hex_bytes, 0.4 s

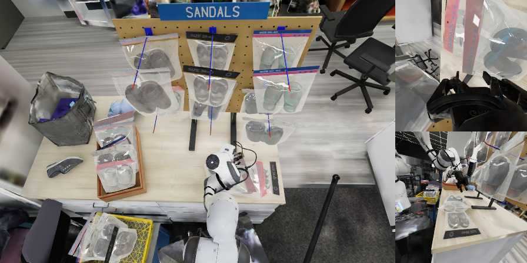R 140 1267 527, 40 83 37, -83 50 -23, 71. Camera 1447, -6 87 49, 100 6 0

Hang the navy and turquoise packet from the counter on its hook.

8188288838037FD8272F7
